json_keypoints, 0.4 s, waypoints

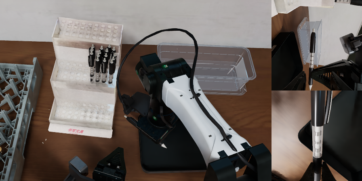R 325 -138 152, -9 -3 -100, 73 -68 -5, 8. L 271 -43 167, 93 -33 -18, 19 0 98, 28. Camera 2 -7 879, 53 -10 -84, -4 -100 9
{"right": {"points": [336.3, -134.8, 271.7, 315.0, -128.2, 153.0, 335.6, -147.5, 151.6]}, "left": {"points": [159.6, -2.9, 188.4, 275.3, -42.7, 190.3, 266.1, -42.7, 143.0]}}

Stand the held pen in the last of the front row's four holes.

{"right": {"points": [330.6, -102.1, 289.2, 318.5, -104.8, 169.4, 338.4, -103.4, 169.0]}, "left": {"points": [160.2, -1.6, 188.8, 275.5, -42.4, 189.7, 266.0, -42.4, 142.9]}}
